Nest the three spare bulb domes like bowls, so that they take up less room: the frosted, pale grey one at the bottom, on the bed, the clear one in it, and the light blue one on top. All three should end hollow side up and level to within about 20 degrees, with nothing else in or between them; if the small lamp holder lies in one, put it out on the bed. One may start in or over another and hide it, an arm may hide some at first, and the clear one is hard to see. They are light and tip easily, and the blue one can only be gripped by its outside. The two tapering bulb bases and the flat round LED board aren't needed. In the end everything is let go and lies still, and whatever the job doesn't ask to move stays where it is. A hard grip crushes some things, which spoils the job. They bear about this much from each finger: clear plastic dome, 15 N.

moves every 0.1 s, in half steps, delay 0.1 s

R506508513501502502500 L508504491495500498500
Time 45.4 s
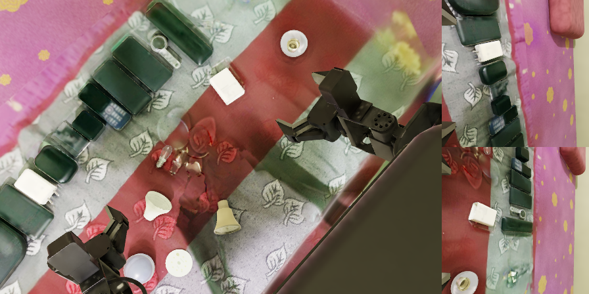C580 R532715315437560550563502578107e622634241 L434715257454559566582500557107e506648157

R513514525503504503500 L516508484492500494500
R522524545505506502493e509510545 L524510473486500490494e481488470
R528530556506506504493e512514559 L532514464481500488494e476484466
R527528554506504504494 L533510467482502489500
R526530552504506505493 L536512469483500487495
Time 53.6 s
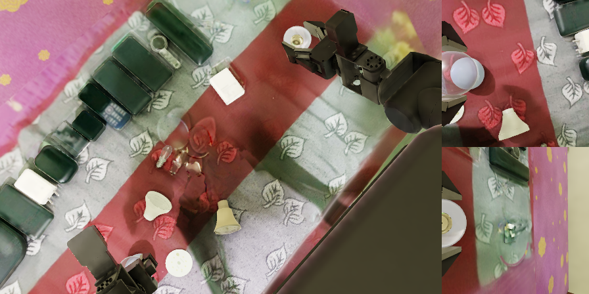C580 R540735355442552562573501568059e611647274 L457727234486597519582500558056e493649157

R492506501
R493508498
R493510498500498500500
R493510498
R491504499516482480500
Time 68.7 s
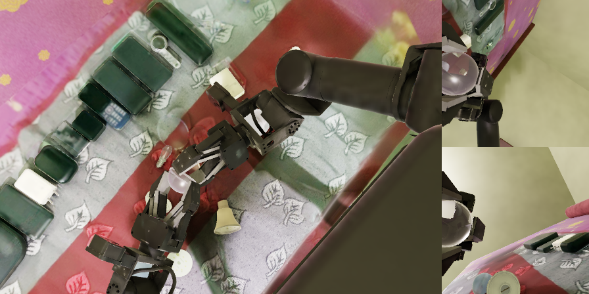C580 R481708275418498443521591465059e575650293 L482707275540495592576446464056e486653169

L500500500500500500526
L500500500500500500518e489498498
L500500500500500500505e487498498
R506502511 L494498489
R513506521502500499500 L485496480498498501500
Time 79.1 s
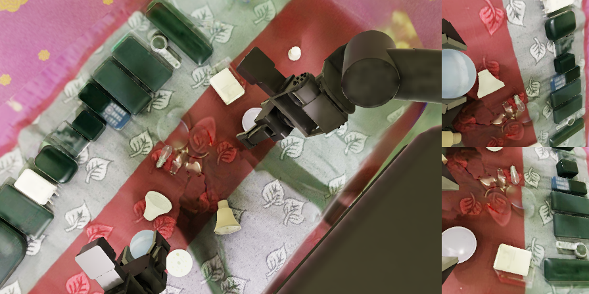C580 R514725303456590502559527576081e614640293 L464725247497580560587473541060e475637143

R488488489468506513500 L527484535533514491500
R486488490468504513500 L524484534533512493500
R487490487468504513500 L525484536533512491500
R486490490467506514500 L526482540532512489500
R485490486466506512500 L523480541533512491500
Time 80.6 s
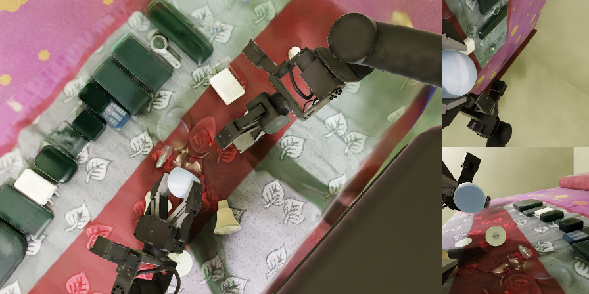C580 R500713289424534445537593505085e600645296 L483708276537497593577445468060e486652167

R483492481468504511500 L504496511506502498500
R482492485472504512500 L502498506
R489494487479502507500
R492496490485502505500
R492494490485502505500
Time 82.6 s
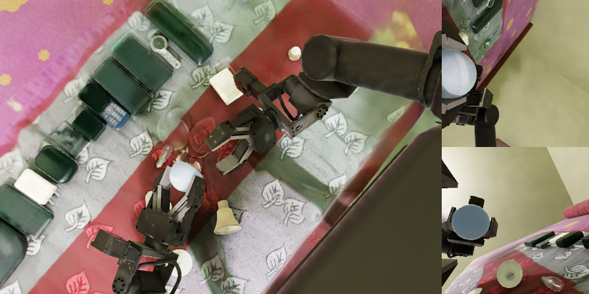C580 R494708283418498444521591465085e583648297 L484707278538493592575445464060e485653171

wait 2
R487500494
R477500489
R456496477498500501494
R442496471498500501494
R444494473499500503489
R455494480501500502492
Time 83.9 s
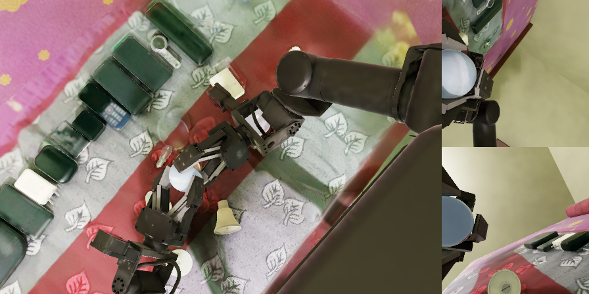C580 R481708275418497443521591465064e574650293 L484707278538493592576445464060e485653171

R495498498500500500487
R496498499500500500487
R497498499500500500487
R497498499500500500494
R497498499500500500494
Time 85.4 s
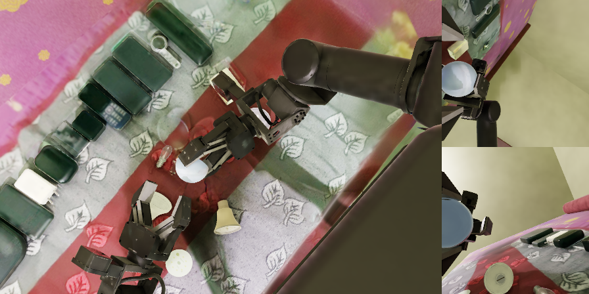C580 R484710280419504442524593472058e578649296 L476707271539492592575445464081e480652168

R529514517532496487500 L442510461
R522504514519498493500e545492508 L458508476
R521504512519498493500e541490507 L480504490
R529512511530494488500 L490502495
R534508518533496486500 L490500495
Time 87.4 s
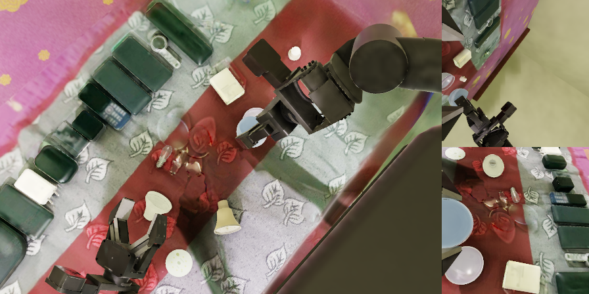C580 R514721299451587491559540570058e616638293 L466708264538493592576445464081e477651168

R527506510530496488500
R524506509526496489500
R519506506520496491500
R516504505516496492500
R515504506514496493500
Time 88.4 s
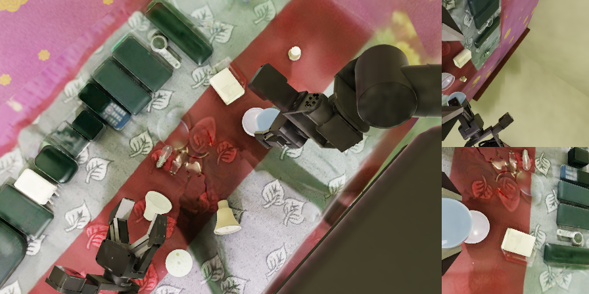C580 R523724304465591521558504581058e619638290 L466708264538493592576445464081e477651168

R505502502506498498500
R503502497
hold
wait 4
R491508505
R483516512
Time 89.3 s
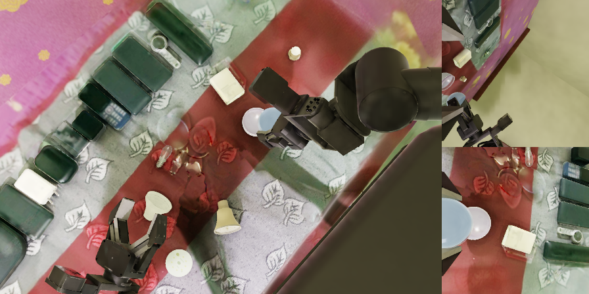C580 R524725304466591523557500582058e618638290 L466708264538493592576445464081e477651168

R474522515
R474524515
R477522512
R480518509
R487510505
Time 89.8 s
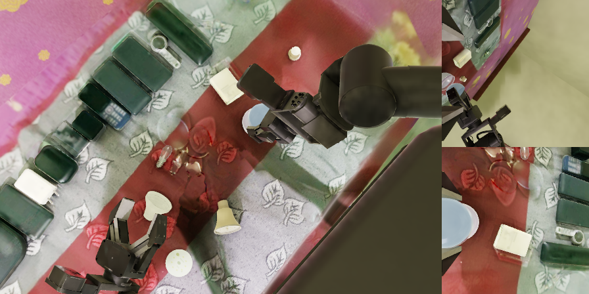C580 R519730308466591523557500582058e613641290 L466708264538493592576445464081e477651168

R492510503
R494512500
R492512501
R492510501
R492508503
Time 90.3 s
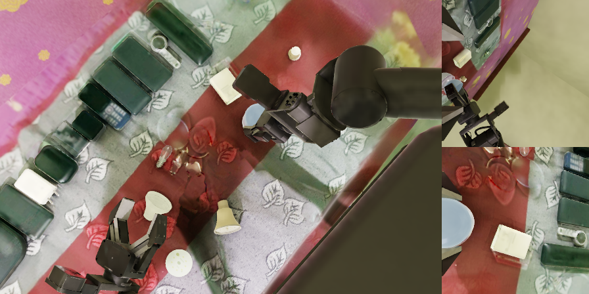C580 R518733309466591523557500582058e610643290 L466708264538493592576445464081e477651168

R494510500
R495510498
R497506497500500500524
R495500498501500502524
R496498499501500502517
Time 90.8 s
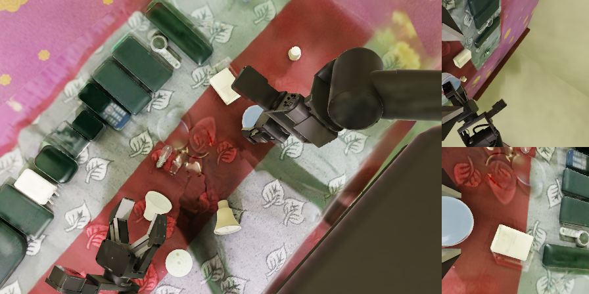C580 R518736309466591523557500582071e609643290 L466708264538493592576445464081e477651168

hold
hold
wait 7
R501484497
R503468497
R509446501
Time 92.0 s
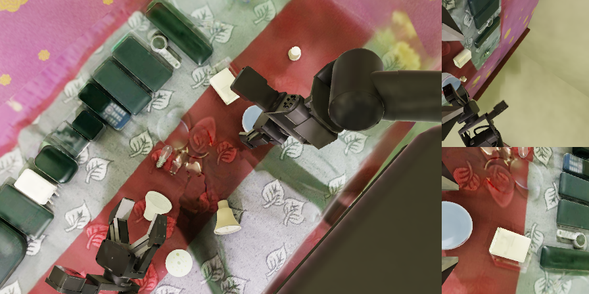C580 R517733308465591523557501582081e610643290 L466708264538493592576445464081e477651168

R513430500
R511428501
R511436501
R507464502
R505490502
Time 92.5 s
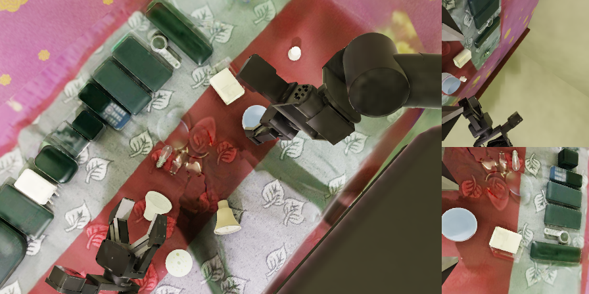C580 R519717307465591523557501582081e616639292 L466708264538493592576445464081e477651168

R505500502
R504500505
R504500505
R504500505
R503500503
hold
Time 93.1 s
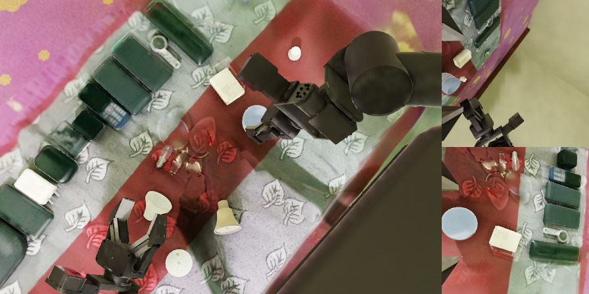C580 R519717307466591523557501582081e616639292 L466708264538493592576445464081e477651168

hold
hold
hold
hold
hold
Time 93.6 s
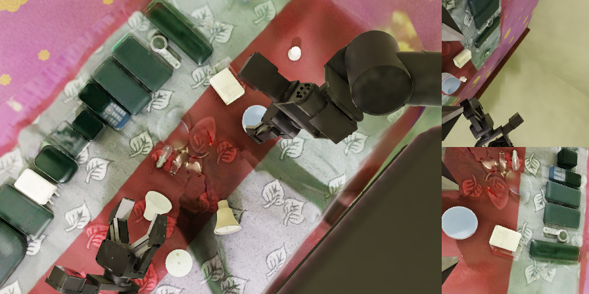C580 R519717308466591523557500582081e616639292 L466708264538493592576445464081e477651168

hold
hold
hold
hold
hold
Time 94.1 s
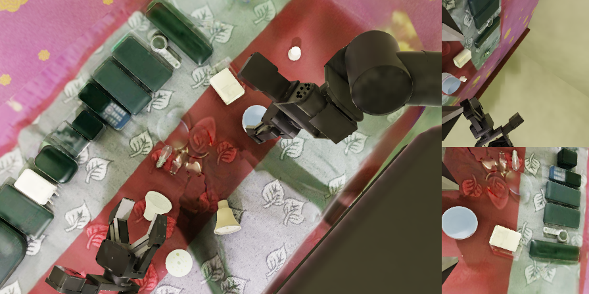C580 R519717308466591523557500582081e616639292 L466708264538493592576445464081e477651168

hold
hold
hold
hold
hold
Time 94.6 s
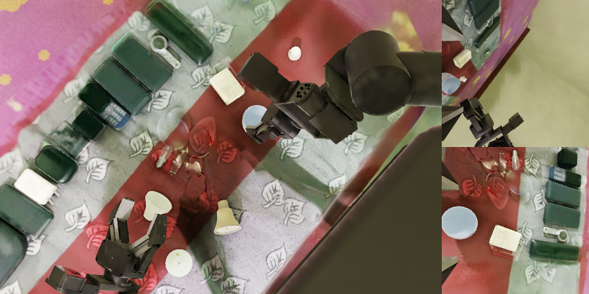C580 R519717307466591523557500582081e616639292 L466708264538493592576445464081e477651168

done
